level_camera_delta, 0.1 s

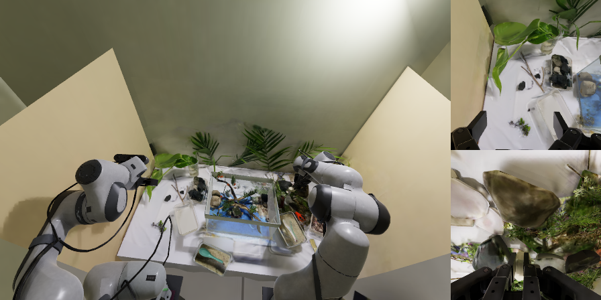R 489 1041 644, -21 98 3, 13 6 -99, 13. L -334 720 458, 5 88 47, 100 -3 -6, 88. Camera 1109, 2 73 68, 100 -3 0

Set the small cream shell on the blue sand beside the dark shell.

R502494490498499499487 L500500500500500500501
